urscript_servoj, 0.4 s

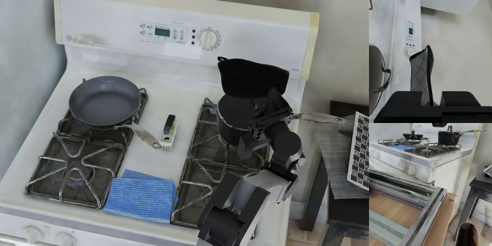R joints -22 136 95 67 -55 -74, 622 -125 253, 78 57 25, -26 -6 96, 4. Camera -349 -123 1141, 67 15 -73, 22 -98 0
servoj([-0.3828, 2.3676, 1.6542, 1.1670, -0.9672, -1.2913])
rq_move(242)

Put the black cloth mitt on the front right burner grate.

servoj([-0.3835, 2.3678, 1.6603, 1.1782, -0.9668, -1.2969])
rq_move(255)
